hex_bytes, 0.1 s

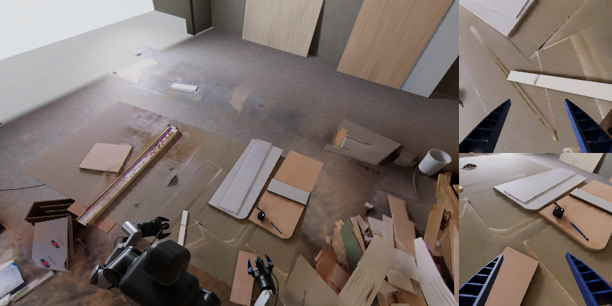R 170 1453 466, -13 45 88, 96 -15 22, 91. L -413 1473 673, 54 73 42, 22 36 -91, 78. Camera 1641, 0 74 68, 100 0 0

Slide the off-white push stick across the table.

76A7BC7D38C87777531B67FC86884C7847A29783EF
